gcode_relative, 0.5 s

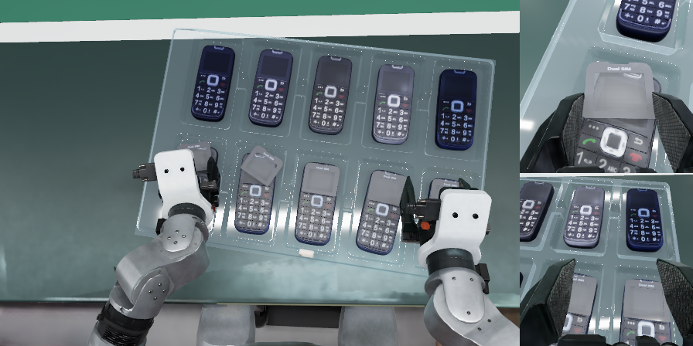R 233 -175 95, 85 -3 -53, -3 -100 0, 59. L 269 152 31, 74 11 -67, 14 -99 -1, 48. Camera 157 -12 703, 14 10 -99, 3 -100 -9

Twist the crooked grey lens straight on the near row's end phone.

T1 G91 G1 X0.0 Y0.0 Z0.0 A0.0 B0.0 C0.0 S60.8
T2 G91 G1 X-3.3 Y0.6 Z-2.5 A-0.3 B0.2 C-12.1 S44.1
